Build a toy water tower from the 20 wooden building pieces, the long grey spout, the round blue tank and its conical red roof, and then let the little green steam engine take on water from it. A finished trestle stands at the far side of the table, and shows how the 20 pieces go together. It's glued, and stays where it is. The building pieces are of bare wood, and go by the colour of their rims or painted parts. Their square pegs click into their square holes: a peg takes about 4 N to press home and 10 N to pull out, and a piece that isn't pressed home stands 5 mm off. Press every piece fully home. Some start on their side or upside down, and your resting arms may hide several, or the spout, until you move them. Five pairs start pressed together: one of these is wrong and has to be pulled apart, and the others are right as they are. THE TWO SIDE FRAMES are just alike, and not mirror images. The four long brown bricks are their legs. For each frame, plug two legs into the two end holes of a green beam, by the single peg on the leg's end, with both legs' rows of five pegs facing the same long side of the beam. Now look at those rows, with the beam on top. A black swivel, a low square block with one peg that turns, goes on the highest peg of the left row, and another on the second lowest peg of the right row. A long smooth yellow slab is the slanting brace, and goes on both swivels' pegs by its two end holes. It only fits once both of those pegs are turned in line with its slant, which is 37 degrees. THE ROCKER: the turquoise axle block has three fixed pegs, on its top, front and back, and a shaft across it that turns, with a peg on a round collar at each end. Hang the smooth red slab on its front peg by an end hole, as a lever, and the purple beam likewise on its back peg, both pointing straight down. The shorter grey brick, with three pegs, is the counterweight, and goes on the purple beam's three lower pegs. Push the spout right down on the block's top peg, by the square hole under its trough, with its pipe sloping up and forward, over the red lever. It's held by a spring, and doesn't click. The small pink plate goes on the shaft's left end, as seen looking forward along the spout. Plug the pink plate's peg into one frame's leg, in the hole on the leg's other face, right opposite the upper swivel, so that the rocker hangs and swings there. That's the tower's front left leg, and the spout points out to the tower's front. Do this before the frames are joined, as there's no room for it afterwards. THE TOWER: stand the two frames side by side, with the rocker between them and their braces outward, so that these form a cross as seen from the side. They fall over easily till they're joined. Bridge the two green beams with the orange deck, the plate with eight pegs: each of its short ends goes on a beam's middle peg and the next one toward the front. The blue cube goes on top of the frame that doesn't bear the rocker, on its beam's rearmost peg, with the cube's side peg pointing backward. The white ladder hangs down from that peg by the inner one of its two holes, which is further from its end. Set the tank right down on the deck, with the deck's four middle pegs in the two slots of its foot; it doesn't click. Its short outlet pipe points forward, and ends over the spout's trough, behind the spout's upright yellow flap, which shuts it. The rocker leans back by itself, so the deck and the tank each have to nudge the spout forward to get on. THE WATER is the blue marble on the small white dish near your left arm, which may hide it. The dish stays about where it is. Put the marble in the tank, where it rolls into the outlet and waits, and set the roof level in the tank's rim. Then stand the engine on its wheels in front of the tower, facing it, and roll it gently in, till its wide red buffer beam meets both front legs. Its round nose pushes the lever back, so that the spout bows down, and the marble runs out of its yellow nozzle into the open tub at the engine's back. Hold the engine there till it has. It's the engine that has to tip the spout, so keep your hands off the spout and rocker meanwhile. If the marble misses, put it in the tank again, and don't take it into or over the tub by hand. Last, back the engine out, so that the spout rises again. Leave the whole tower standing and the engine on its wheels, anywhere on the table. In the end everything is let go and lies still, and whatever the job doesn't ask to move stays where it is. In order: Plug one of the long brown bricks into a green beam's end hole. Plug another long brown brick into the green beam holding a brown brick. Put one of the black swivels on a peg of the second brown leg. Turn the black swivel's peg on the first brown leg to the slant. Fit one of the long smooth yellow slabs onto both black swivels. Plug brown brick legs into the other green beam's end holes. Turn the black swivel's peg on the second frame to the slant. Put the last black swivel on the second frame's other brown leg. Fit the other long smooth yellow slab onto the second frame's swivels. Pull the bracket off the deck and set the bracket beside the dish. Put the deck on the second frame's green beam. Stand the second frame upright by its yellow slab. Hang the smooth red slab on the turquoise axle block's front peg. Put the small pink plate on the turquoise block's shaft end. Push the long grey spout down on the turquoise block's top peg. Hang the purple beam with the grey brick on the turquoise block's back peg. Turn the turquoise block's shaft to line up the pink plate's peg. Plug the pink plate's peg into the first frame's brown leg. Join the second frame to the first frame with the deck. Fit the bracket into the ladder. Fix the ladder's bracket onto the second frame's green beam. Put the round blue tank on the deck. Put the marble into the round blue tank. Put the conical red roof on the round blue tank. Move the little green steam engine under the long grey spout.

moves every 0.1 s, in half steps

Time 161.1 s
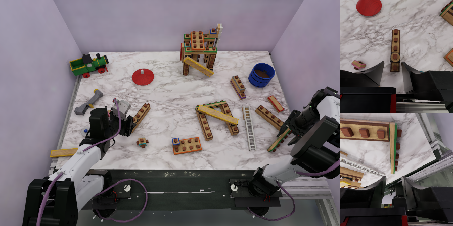C561 R624693327501600501571500430049 L457697350543550575587499450053

R504536501497512501500 L511518495
R506532502497512501500 L511518495
R506528502496510502500 L507520493
R505522503496508502500 L506518492
R505518503496506502500 L505518489
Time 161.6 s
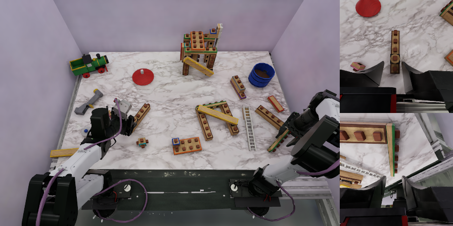C561 R624696327501600501569500428049 L457698351544549575586500450053

R503516502496506502500 L505516489
R502516501494506501500 L505516489
R502516501494506501500 L504516491
R502514501494504501500 L502510494
R500508500 L501506496
